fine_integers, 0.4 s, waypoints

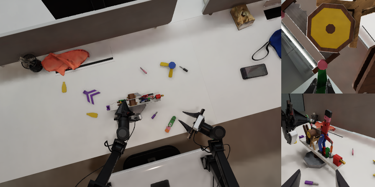R 285 -201 204, 69 72 -6, 72 -69 0, 46. L 437 76 198, 96 -24 -17, 3 65 -76, 13. Camera 277 27 1353, 16 -4 -99, -26 -97 0
28480,-20081,20371,-18052,-7689,-16996,4617,43707,7592,19805,-5671,17201,-8198,1309

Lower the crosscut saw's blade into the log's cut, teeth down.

28486,-20082,20389,-18001,-7719,-16916,4707,43798,7687,19230,-5657,17264,-8137,0
